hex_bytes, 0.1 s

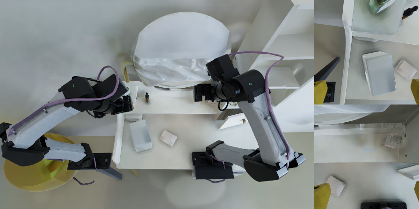R 212 560 367, 0 88 48, 100 -1 1, 94. L -172 599 326, 11 92 37, 97 -17 14, 94. Camera 878, -1 87 50, 100 1 0

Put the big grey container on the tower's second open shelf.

80080080080080080000075E84485A8247DC7FA000
